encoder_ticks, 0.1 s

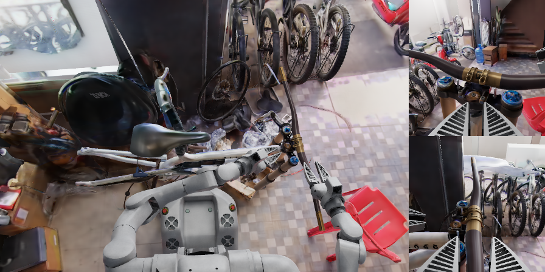R joints -140 -22 57 -133 43 -32 26, 406 -487 1254, 90 9 -42, 10 -100 1, 44. L joints 45 10 70 -100 -40 36 11, 485 -353 1224, 44 -81 -39, -89 -44 -9, 17. Camera 18 7 2434, 42 -2 -91, -3 -100 1
460,1795,2691,530,2542,1681,2342,44,2563,2161,2845,908,1595,2463,2170,17

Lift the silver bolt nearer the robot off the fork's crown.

459,1794,2694,530,2545,1678,2344,46,2559,2128,2850,937,1599,2463,2176,17
